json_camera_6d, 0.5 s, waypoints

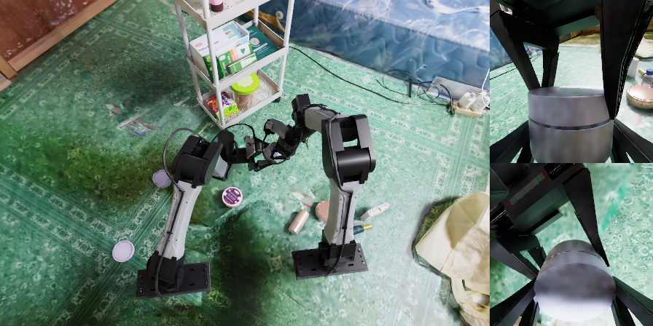R 114 -46 1020, -47 39 80, 38 -73 58, 64. L 98 -34 1046, 99 -6 13, 11 92 -37, 64. Camera 1070, -2 -47 -88
{"right": {"position": [0.114, -0.046, 1.020], "rotation": [-0.800, -0.568, -0.193, 0.377, -0.726, 0.575], "gripper": 0.064}, "left": {"position": [0.098, -0.034, 1.046], "rotation": [0.097, -0.384, -0.918, 0.106, 0.921, -0.374], "gripper": 0.064}}

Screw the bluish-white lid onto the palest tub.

{"right": {"position": [0.114, -0.042, 1.020], "rotation": [-0.320, -0.911, 0.260, 0.819, -0.128, 0.559], "gripper": 0.023}, "left": {"position": [0.097, -0.033, 1.045], "rotation": [0.096, -0.386, -0.917, 0.102, 0.921, -0.377], "gripper": 0.024}}
